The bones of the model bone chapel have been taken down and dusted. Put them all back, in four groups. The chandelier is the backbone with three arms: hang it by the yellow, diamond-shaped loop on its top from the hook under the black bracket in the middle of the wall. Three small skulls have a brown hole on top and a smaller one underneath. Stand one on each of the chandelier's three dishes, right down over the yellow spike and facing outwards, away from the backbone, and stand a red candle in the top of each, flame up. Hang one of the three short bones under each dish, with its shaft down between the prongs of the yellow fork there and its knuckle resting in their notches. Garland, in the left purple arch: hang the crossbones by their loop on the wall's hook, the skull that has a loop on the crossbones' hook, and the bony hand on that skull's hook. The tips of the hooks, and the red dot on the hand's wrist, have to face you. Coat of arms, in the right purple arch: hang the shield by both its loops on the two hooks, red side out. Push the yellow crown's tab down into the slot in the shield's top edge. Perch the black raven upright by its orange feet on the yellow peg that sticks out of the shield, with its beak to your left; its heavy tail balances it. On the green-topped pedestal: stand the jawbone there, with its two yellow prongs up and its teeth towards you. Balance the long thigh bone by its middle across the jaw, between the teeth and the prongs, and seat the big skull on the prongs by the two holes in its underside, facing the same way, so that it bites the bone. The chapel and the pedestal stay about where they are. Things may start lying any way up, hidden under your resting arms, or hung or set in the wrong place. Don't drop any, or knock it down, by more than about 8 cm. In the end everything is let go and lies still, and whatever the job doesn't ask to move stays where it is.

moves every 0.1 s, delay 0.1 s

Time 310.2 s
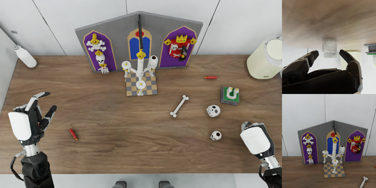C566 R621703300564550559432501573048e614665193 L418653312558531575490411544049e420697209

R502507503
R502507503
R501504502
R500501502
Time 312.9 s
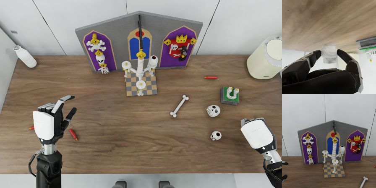C566 R614697303554566552433495574035e617661195 L439661312565537566512409539049e418696208

R476492506495498510490 L535511500502508505500e485495505
R474493505494498511490e509490512 L536513500502509507500
R476494505494498510490e510488513 L535512500501509507500
R476494504494498509490 L535511500502508506500
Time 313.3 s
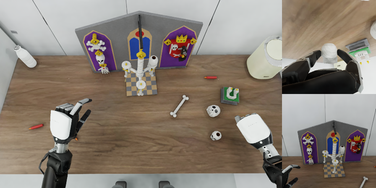C566 R605695305542578547433491574035e619659199 L452666311568541560524409535049e415695210

R474495503494499510490 L536510499503508506500e489495514
R474495503494498510490 L535510499503508506500e484493515
R473496503494498510490e506493514 L536512499502509508500
R473496503494499511490e506493515 L536512500502509508500
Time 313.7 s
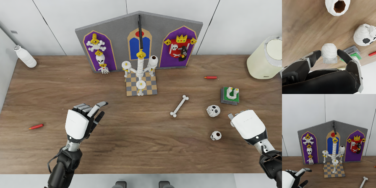C566 R596695305529587539435488575035e621658204 L464670311570546555535411529049e413694214

R476496503494499510490 L534510500503509506500
R476496503494499510490 L535509499503509506500e495496521
R475496504494499511490 L537510499503509506500e494495524
R475496504495499510490 L536510498503509507500
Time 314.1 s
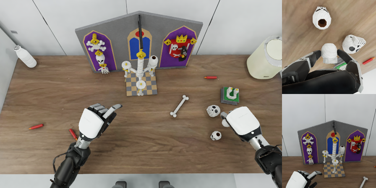C566 R587694306516594531437486576035e622658209 L477675310571550549545414522049e413694220

R473496504494499511490 L534511500503508507500
R471496504493500514490e498504516 L536511500503508507500
R477496505495500511490e498503514 L531507499502507505500e501496523
R476497506494500511490 L529505499501507504500e499495523
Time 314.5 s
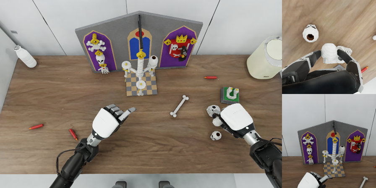C566 R578694307501598522439483577035e620660214 L489680310571555544555418515049e413693227

R470498506492500515490 L529505499502507505500
R465497508492501517490 L518504501502505503500
R466497509491501517490 L508501501
R465497508491500517490 L503499501
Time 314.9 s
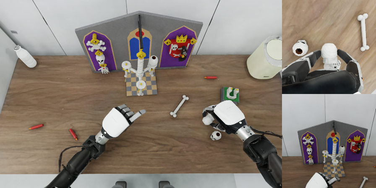C566 R566693308479597510443480580035e617664220 L495682310571558541559420510049e414692233

R466496509491500517490 L502498500e494496506
R465496509491500517490 L502498499e494495506
R465496509491500517490 L501498499
R464496508490500517490
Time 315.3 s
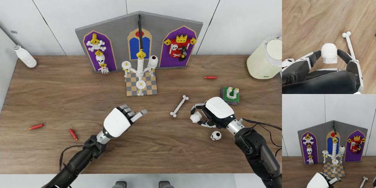C566 R553693311458591498448478583035e612670227 L496682310571557540559420509049e413691234

R463496508490500517490
R463495508490499518490
R462495507490498518490
R463495506490499517490
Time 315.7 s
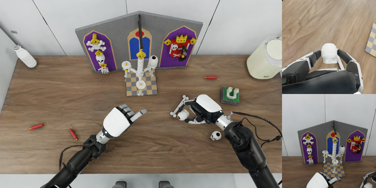C566 R539691313438577485452478585035e604676233 L496682310571558541559420510049e413691234

R463495506490499517490
R462495505490498517490
R462495505490498517490
R462495504490498517490 Le496497503
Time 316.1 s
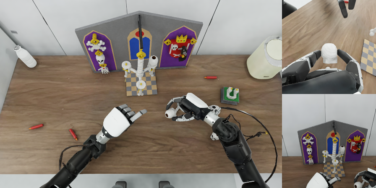C566 R526690315423559475456479587035e595682238 L496682310571558541559420510049e412691235

R465495503491499516490 Le496497504
R475497502493499512490
R480498502494500510490
R482498502495500509490
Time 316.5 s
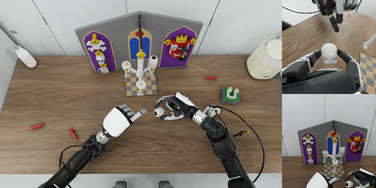C566 R516689315415542469458481588035e586686241 L496682310571558541559420510049e412690235

R483497502496500508490
R486497502497500507490
R490497502497500505490
R492498501498500505490
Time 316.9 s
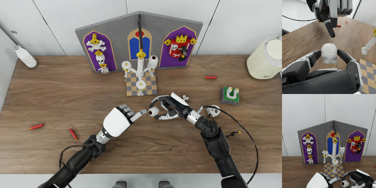C566 R510689316412533467459481589035e582688241 L496682310571558541559420510049e412690235

R492498501498500505490
R492499501497501505490
R492499501497501505490
R493499501497501505490
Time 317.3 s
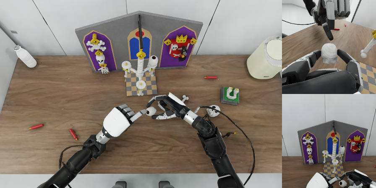C566 R507688316410528466460482590035e579689242 L496682310571557541559420510049e412690235

R496500501498501503490
hold
hold
hold
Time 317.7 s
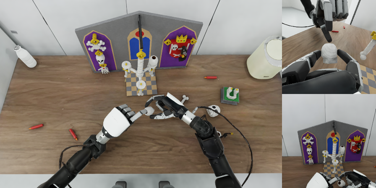C566 R506688316410526466461482590035e578689242 L496682310571557541559420510049e412690236

L507506505
L512510508500499501500
L511510508
L511508506
L510508506
